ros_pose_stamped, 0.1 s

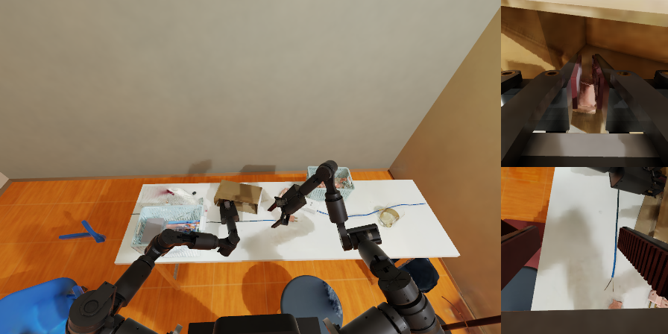R 462 -110 218, -5 51 -86, 99 10 1, 80. L 717 132 29, 90 17 -39, 19 -98 0, 12. Camera -77 13 1198, 67 -3 -75, -4 -100 0
right_pose: {position: {x: 0.4625, y: -0.1104, z: 0.2184}, orientation: {x: -0.646, y: -0.715, z: -0.180, w: 0.195}}
right_gripper: {position: 0.0802}
left_pose: {position: {x: 0.7166, y: 0.1320, z: 0.0287}, orientation: {x: -0.831, y: -0.079, z: -0.548, w: 0.053}}
left_gripper: {position: 0.0118}

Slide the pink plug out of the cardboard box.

right_pose: {position: {x: 0.4625, y: -0.1104, z: 0.2184}, orientation: {x: -0.646, y: -0.716, z: -0.181, w: 0.196}}
right_gripper: {position: 0.0822}
left_pose: {position: {x: 0.7030, y: 0.1274, z: 0.0283}, orientation: {x: -0.848, y: -0.082, z: -0.522, w: 0.047}}
left_gripper: {position: 0.0141}
